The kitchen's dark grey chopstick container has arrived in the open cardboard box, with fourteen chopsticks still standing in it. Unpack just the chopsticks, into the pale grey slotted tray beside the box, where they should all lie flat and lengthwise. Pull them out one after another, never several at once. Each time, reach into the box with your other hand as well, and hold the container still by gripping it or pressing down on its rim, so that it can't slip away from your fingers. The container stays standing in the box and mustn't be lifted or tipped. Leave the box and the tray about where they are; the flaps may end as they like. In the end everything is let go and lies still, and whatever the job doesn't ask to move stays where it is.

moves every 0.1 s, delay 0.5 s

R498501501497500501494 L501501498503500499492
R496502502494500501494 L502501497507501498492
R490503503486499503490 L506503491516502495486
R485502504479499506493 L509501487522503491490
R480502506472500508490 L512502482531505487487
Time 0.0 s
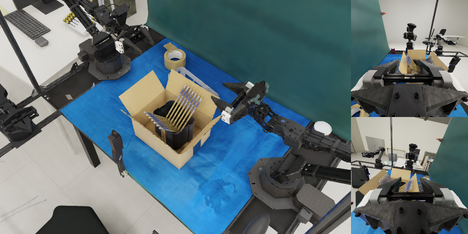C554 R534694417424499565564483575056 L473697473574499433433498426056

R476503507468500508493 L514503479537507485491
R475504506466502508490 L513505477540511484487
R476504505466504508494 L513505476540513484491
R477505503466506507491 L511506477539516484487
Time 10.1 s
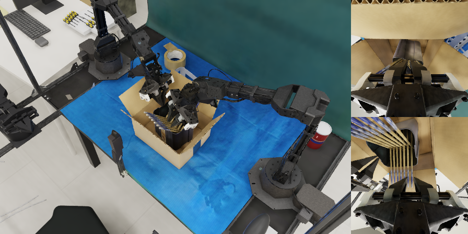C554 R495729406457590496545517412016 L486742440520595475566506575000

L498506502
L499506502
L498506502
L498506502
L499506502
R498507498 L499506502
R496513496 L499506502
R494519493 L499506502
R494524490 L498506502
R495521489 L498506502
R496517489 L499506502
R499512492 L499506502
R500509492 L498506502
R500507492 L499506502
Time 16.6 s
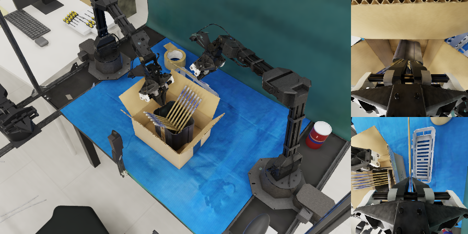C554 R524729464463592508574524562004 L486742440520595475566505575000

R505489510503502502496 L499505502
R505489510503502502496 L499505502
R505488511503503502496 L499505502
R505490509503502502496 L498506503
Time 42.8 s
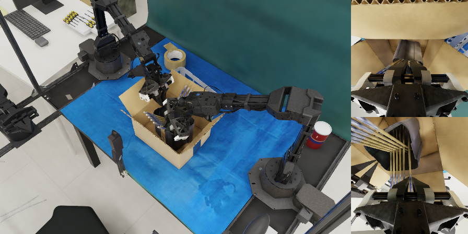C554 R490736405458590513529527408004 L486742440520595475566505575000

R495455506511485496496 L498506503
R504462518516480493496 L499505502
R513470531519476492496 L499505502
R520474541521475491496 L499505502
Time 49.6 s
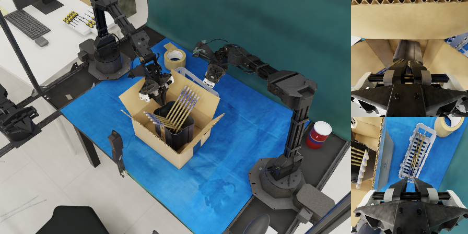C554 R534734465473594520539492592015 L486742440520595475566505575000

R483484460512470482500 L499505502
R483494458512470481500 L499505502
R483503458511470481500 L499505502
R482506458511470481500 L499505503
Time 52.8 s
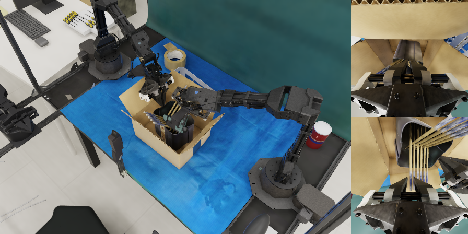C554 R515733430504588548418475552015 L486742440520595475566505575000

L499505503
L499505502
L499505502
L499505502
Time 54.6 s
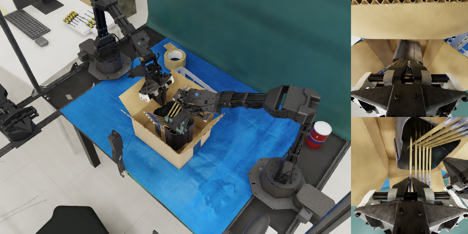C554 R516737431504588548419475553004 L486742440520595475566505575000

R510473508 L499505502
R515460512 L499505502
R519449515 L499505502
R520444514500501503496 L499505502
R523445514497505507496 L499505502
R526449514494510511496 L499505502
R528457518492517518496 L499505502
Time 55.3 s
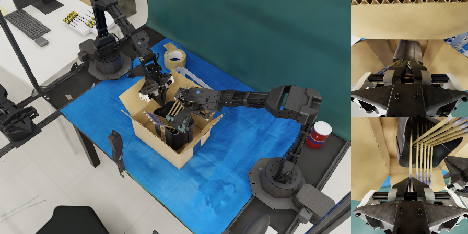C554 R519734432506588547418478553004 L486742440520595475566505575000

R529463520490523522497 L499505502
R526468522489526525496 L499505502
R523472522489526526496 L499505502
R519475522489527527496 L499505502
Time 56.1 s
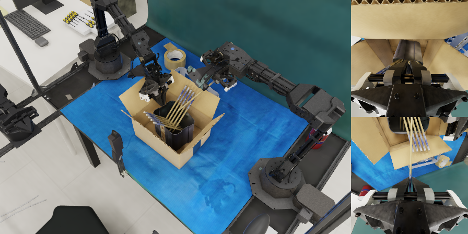C554 R538709444495595531446471579004 L486742440520595475566505575000

R483520528488530516497 L499505502
R477531529488530513496 L499505502
R474535530488531512496 L499505502
R474537530488530511496 L499505502
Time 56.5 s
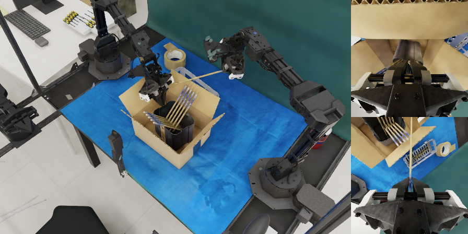C554 R545705451478595524481472594004 L486742440520595475566505575000

R473537528489529510496 L499505502
R475530524491524509496 L499505502
R477524520493519507496 L499505502
R481512514496512506496 L499505502
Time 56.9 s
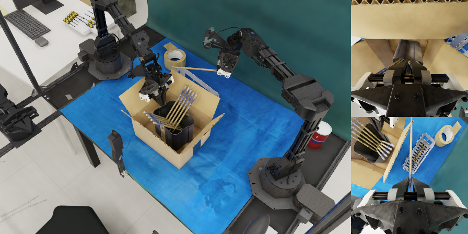C554 R540716460469593518528491596004 L486742440520595475566505575000

R484504509498507505496 L499505502
R488496506501504504497 L499505502
R490493503502501503496 L499505502
R491491502502499502497 L499505502
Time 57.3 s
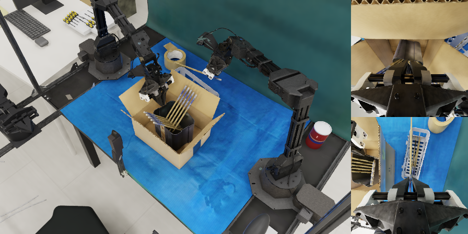C554 R534731469466593515560509579004 L486742440520595475566505575000

R491491501502499502497 L499505502
R492490501502499502496 L499505502
R492490501502499502496 L499505502
R493492501 L499505502
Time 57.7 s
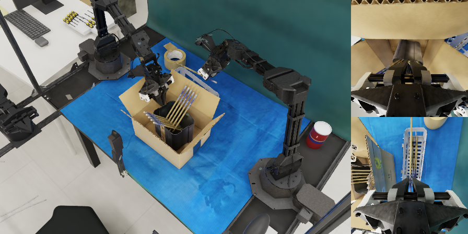C554 R532736471465593515568514572004 L486742440520595475566505575000

R496493501 L499505502
R499496500 L499505502
R500497500 L499505502
R500497500 L499505502
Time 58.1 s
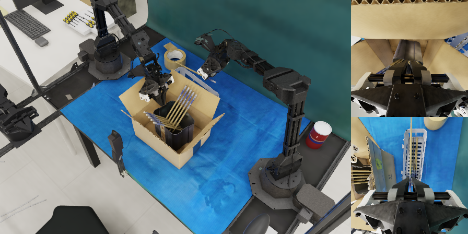C554 R531736472465592515568514572004 L486742440520595475566505575000

R500497500 L499505503
R500498500 L499505502
R500498500 L499505502
R500498500 L499505502
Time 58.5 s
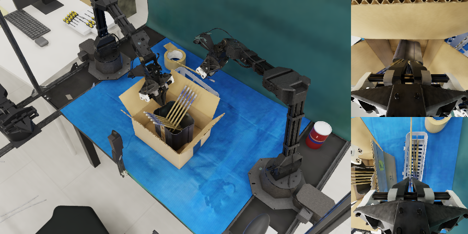C554 R530735472464592515567514572004 L486742440520595475566505575000

R500498500 L499505502
R500498500 L499505502
L499505502
L499505503
L499505502
R501507499500499499497 L499505502
R502515498498498498497 L499505502
R504534495496497496497 L499505502
R506553493494496494497 L499505502
R504563492493497492497 L499505502
R502564492494499492497 L499505502
R500558492498499495497 L499505502
R500553493500499498497 L499505502
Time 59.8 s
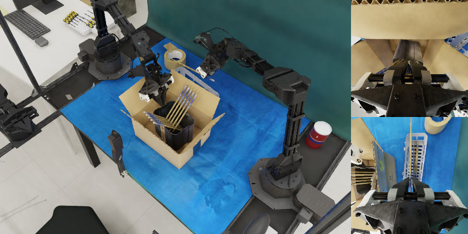C554 R530734472463592516567514573004 L486742440520595475566505575000

R501546494504499501497 L499505503
R502542494506499503497 L499505502
R502535494505500503497 L499505502
R503530494503500502497 L499505502
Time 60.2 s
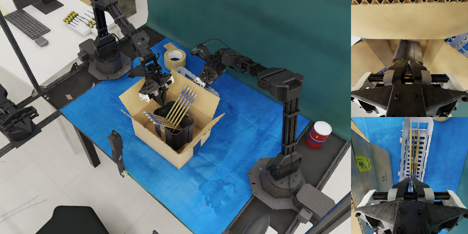C554 R530750471469594512566512574004 L486742440520595475566505575000

R504523494500500500514 L499505502
R504518494498500499512 L499505502
R504516493497500498509 L499505502
R505516493497500498500 L499505502
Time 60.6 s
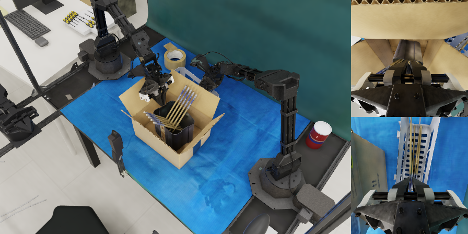C554 R529761471465592520564508576004 L486742440520595475566505575000

R505516492497500498500 L499505502
R505516493496500498500 L499505502
R504504495497500498500 L499505502
R503493497 L499505502
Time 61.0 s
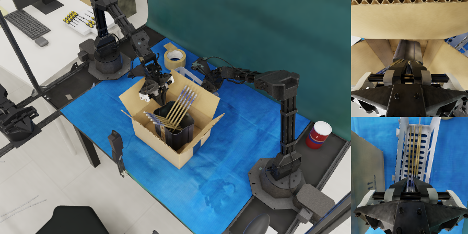C554 R529764471463590524564507576014 L486742440520595475566505575000

R504471502 L499505502
R503451506 L499505502
R506436511500504504500 L499505502
R510433513497508505500 L499505502
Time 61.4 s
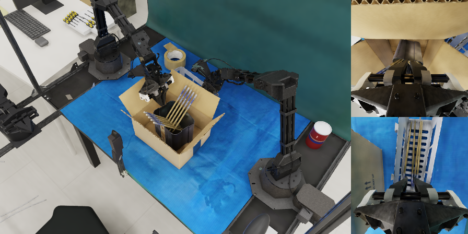C554 R529766470464590522565507576015 L486742440520595475566505575000

R510433506492518507500 L499505502
R506432498489525508500 L499505502
R496435485488529508500 L499505502
R490439478488530508500 L499505502
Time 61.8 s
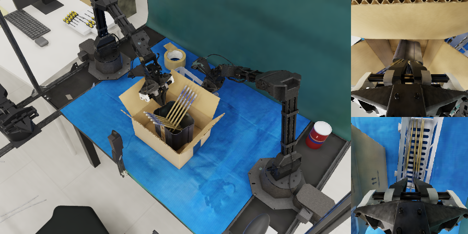C554 R530762468466592518564509576015 L486742440520595475566505575000

R483445471488530507500 L499505502
R479447467488530507500 L499505502
R478454465489530507500 L499505503
R477460463489530507500 L499505502
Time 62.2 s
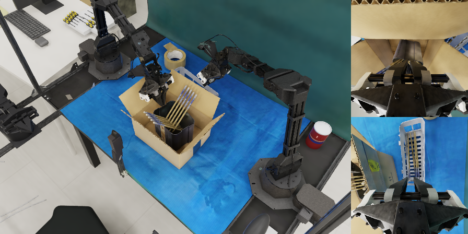C554 R532740468462592514579524556015 L486742440520595475566505575000

R476472460489531507500 L499505502
R475485456488530506500 L499505502
R473494454487530506500 L499505502
R473498454488530506500 L499505502
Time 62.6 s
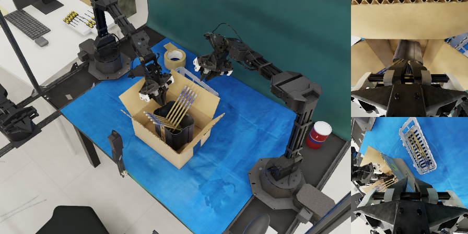C554 R526724457461591513592537514015 L486742440520595475566505575000

R473502454488530506500 L499505502
R472504454488530506500 L499505502
R472507454488530506500 L499505502
R471508455488530507500 L499505502
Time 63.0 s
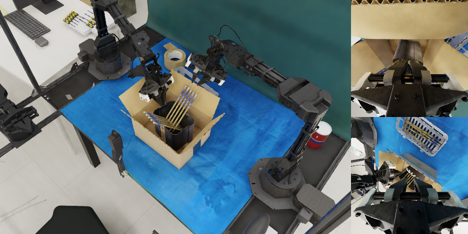C554 R517715443459590514585544470015 L486742440520595475566505575000

R471512460490527506500 L499505502
R472516465491524505500 L499505502
R475522477494517503500 L499505502
R478530487496512501500 L499505503
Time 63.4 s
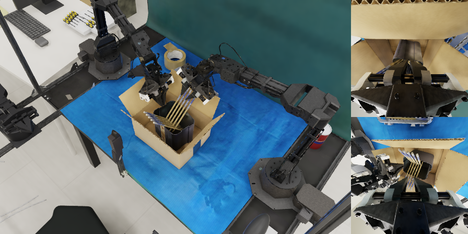C554 R506717426457589515561541432015 L486742440520595475566505575000

R485529497498506499500 L499505502
R490524502 L499505502
R495514503 L499505502
R499509503 L499505502
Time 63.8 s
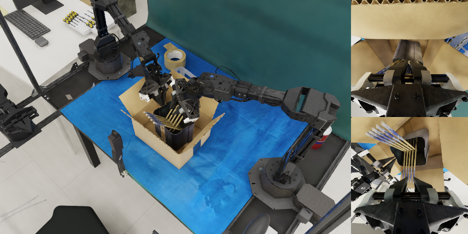C554 R496719413455588517532534411015 L486742440520595475566505575000

R501506502 L499505503
R501505502 L499505502
R501505502 L499505502
R501505502 L499505502
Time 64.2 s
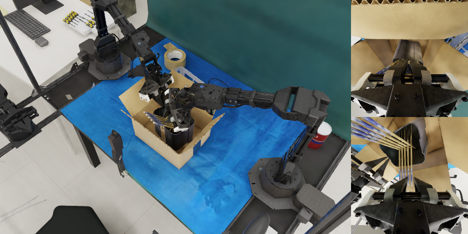C554 R490727410456588518522531407015 L486742440520595475566505575000

R501504501 L499505503
R501502501 L499505502
L499505502
L499505502
L499505502
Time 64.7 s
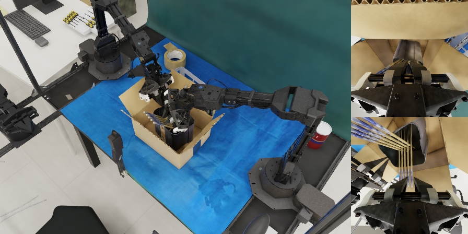C554 R489728410456588518523531407015 L486742440520595475566505575000

L499505502
L499505502
R497506500 L499505502
R494513500 L499505502
R492518500 L499505502
R491518498 L499505502
R492515497 L499505502
R494512497 L499505502
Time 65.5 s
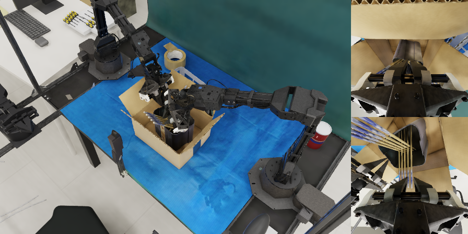C554 R490729410457588518523531408015 L486742440520595475566505575000

R497507498 L499505503
R498503498 L499505502
R499501497 L499505502
R499500497 L499505502
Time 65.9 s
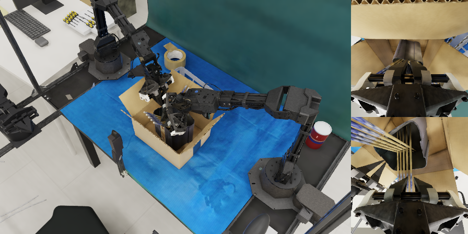C554 R487735411457588519522530407015 L486742440520595475566505575000

R499500497 L499505502
R499500498 L499505502
L499505502
L499505503
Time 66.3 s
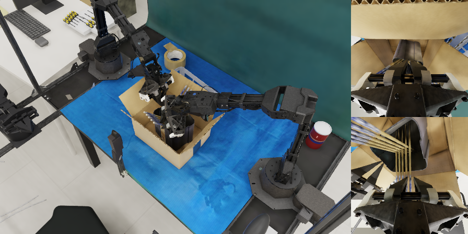C554 R486737411457588519522530407015 L486742440520595475566505575000

L499505502
L499505503
L499505502
L499505502
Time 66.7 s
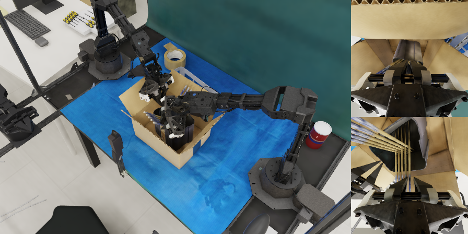C554 R486737410457588518523530407015 L486742440520595475566505575000

L499505502
R500500500500500501485 L499505502
R500500500500500501485 L499505503
R500499500500500500495 L499505502
L499505502
L499505502
L499505503
R497493499 L499505502
R495485497 L499505502
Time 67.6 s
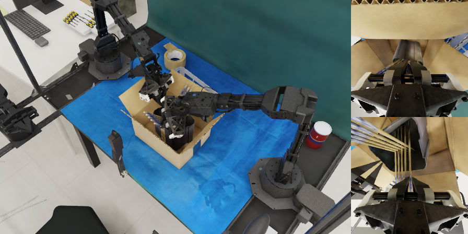C554 R486738410456588519523531408004 L486742440520595475566505575000

R489472493 L499505503
R484461490 L499505502
R481450484 L499506503
R481443482 L499505502
R486439484503495500496 L499505502
R491440487506492498496 L499505502
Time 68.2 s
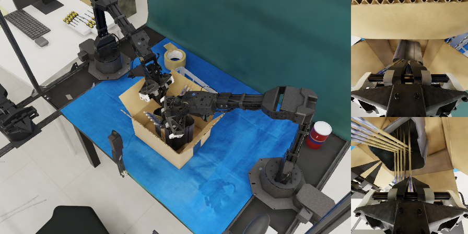C554 R486736409458589518523529407004 L486742440520595475566505575000

R501446502511485495496 L499505502
R507451514516479493496 L499505502
R514458527520475492496 L499505502
R519464537521473492496 L499505502
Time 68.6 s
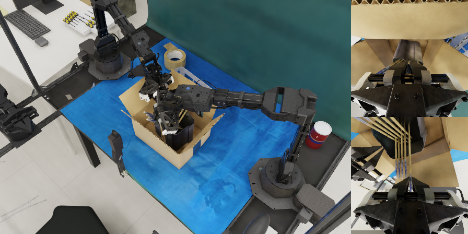C554 R480722404459590517524529407004 L486742440520595475566505575000

R527474548521473492496 L499505502
R533479553520473493496 L499505502
R540493557517474493496 L499505502
R544506559515474493496 L499505502
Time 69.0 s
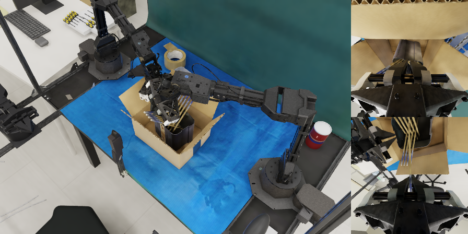C554 R481707403463591521546537420004 L486742440520595475566505575000

R546515560513475493496 L499505502
R545519559512475493496 L499505502
R544521558511475493496 L499505502
R543522557511475494496 L499505502
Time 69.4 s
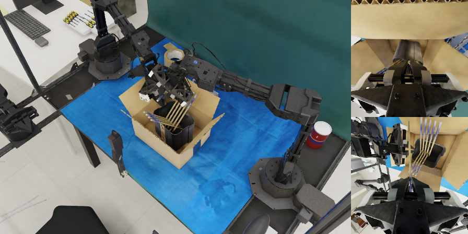C554 R488701416465589528573545449004 L486742440520595475566505575000

R542526557510476493496 L499505502
R542532557510476493496 L499505502
R538538552510476492496 L499505502
R535541548510476493496 L499505502
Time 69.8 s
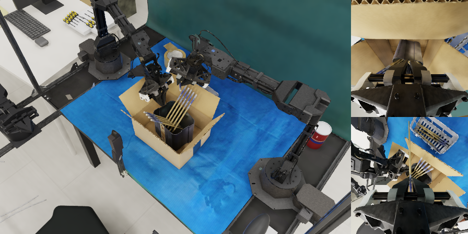C554 R505708438465589530591540491004 L486742440520595475566505575000

R527537538508479494496 L499505502
R522533531507483495496 L499505503
R514523521505489497496 L499505502
R509515514503493498496 L499505502
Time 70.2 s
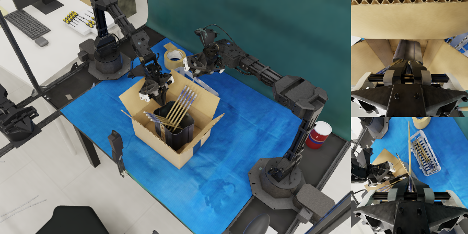C554 R520718457464589529592528528004 L486742440520595475566505575000

R505507508502497500496 L499505502
R503501506 L499505502
R503499504 L499505502
R503499504 L499505502
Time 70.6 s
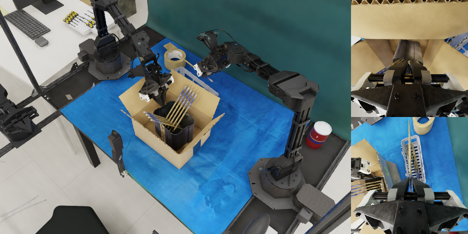C554 R529731470464589528583516554004 L486742440520595475566505575000

R503499504 L499505502
R503499503 L499505502
R502499503 L499505502
R501499502 L499505502
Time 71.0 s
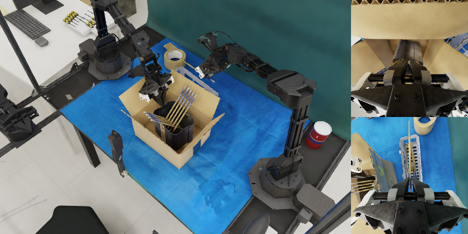C554 R530734472464589527580514559004 L486742440520595475566505575000

L499505502
L499505502
L499505502
L499505502
L499505502
